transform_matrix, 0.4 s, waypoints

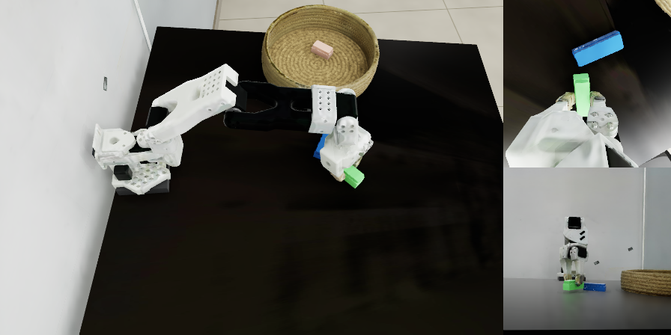R 305 -37 25, 19 -3 -98, 77 63 13, 18. Camera 134 -310 553, 3 47 -88, 100 -7 0
matrix: -0.610 0.769 0.192 0.305 0.780 0.626 -0.027 -0.037 -0.141 0.134 -0.981 0.025; gripper: 0.018

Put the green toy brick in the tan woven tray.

matrix: -0.406 0.863 0.300 0.308 0.903 0.429 -0.011 -0.001 -0.138 0.267 -0.954 0.088; gripper: 0.000
